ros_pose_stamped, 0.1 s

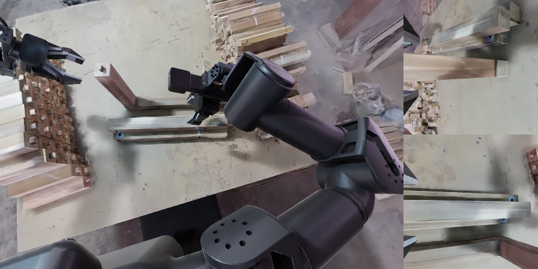R 363 -231 195, 10 47 -88, 97 -24 -2, 62. L 550 59 266, -16 -70 -70, 97 -22 0, 60. Camera 149 -201 725, 24 -8 -97, -27 -96 1
right_pose: {position: {x: 0.3629, y: -0.2314, z: 0.1945}, orientation: {x: -0.763, y: -0.596, z: -0.190, w: 0.162}}
right_gripper: {position: 0.0621}
left_pose: {position: {x: 0.5503, y: 0.0595, z: 0.2665}, orientation: {x: 0.721, y: 0.574, z: -0.305, w: 0.242}}
left_gripper: {position: 0.0600}

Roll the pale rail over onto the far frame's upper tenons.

right_pose: {position: {x: 0.3646, y: -0.2212, z: 0.1837}, orientation: {x: -0.759, y: -0.598, z: -0.195, w: 0.167}}
right_gripper: {position: 0.0619}
left_pose: {position: {x: 0.5503, y: 0.0594, z: 0.2665}, orientation: {x: 0.721, y: 0.574, z: -0.305, w: 0.242}}
left_gripper: {position: 0.0605}
